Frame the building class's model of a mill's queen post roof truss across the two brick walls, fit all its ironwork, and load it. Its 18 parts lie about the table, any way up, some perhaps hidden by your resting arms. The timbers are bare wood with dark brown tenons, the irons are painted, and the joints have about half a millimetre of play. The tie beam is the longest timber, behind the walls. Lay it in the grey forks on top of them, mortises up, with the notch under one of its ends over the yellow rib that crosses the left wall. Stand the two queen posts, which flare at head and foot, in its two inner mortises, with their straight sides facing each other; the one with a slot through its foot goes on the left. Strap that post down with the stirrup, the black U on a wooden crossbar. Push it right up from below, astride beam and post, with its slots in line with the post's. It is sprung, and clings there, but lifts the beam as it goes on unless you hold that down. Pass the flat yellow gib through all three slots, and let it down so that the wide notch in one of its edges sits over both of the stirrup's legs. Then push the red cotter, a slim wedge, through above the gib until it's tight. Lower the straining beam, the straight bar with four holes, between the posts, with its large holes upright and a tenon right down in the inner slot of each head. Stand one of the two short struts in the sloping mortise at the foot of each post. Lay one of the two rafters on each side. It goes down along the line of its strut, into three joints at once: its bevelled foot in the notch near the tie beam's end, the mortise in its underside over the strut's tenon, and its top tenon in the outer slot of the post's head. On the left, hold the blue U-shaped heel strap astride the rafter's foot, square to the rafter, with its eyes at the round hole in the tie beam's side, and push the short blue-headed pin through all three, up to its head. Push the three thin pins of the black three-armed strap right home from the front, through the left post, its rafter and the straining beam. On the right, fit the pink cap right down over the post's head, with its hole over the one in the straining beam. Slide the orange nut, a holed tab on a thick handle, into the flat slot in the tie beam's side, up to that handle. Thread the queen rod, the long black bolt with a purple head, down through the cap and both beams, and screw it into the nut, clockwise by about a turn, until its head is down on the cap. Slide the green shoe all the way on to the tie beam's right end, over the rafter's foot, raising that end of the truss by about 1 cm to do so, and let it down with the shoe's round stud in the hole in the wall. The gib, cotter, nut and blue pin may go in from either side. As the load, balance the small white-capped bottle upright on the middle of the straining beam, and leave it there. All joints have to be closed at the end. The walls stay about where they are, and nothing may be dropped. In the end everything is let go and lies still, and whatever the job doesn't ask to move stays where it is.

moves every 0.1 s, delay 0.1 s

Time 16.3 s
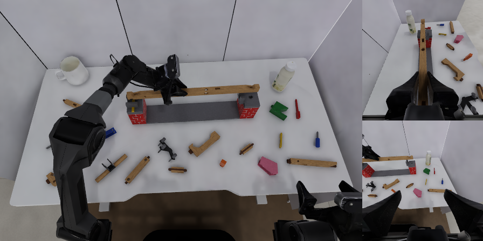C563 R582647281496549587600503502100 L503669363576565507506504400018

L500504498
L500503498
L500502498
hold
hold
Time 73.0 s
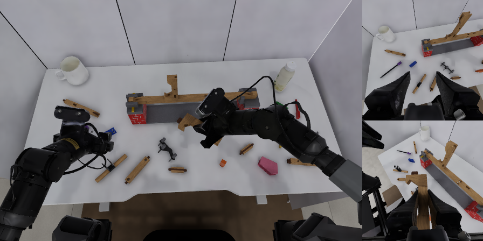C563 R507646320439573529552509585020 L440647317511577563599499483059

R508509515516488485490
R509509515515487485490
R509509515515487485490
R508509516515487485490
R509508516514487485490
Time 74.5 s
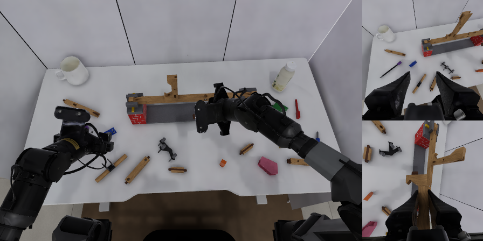C563 R517656338468582547485446583020 L440647317511577563599499483059

R507503516512486483490
R507502516511486483490
R506502515511486483490
R506501515511487483490
R506501516510487483490
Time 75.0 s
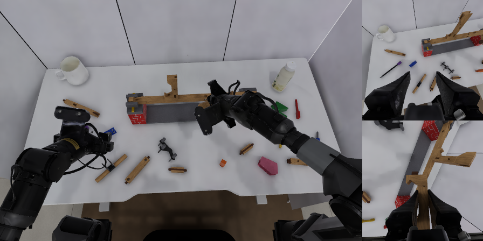C563 R520658344476581554456442568020 L440647317511577563599499483059

R506501516510487482490
R506501515510486482490
R506501515510486482490
R505501515510486482490
R504500515509486482490
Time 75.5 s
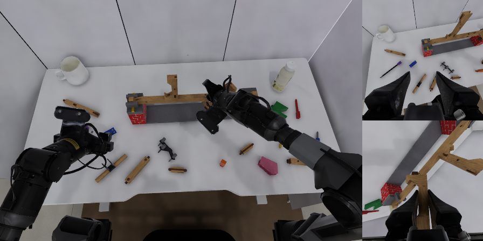C563 R523659351485577562428449547020 L440647317511577563599499483059

R504500515509487481490
R504500514509487481490
R504500514509487481490
R503500514509487481490
R502500514509486481490
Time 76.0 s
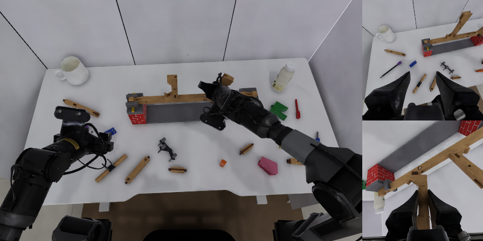C563 R525659357492573568410465526020 L440647317511577563599499483059

R501500513508486481490
R501500512507487482490
R502500509505491487490
R502501507505493488490
R502502507505493488490
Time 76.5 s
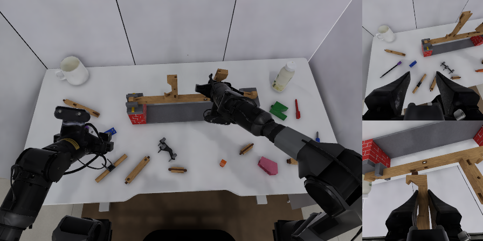C563 R525659362495568574401485507020 L440647317511577563599499483059

R502502506504494490490
R502504505503495491490
R501506504503495492490
R502506502502497494490
R502504501501498496490
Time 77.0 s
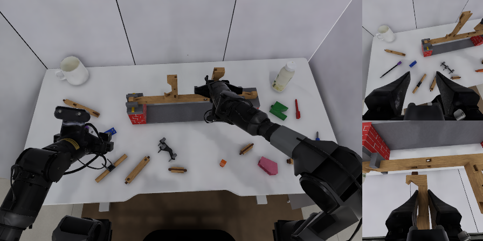C563 R524660365496564577400496498020 L440647317511577563599499483059

R503504499
R504504498
R504504498
R504504498
R503502499
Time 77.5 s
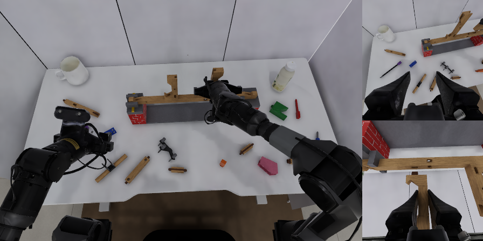C563 R524661365496564577400498496020 L440647317511577563599499483059

R503501499
R502500499
R502500500
R502499500
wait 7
R500502500
R500504500
R500505500
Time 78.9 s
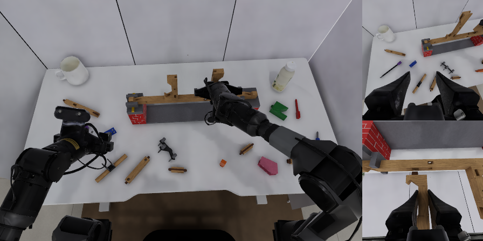C563 R525662365497564577400499496020 L440647317511577563599499483059

R500506500
R499506500
R499506501
R498506500
R498507499
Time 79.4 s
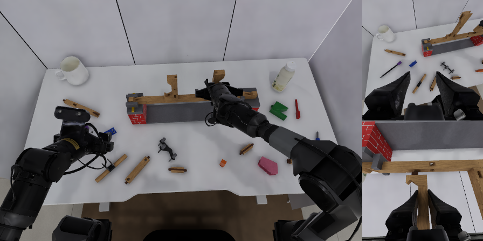C563 R526663365498564577400500497020 L440647317511577563599499483059

R498508499
R497509500
R496509502
R496511503
R497513502
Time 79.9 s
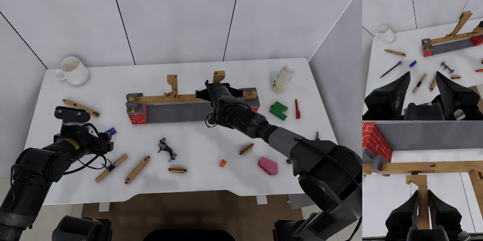C563 R526664365498563578400500497020 L440647317511577563599499483059

R497515500498500500490
R497514499
R497514499497499500490
R498514499497499500490
R498514499497499499490
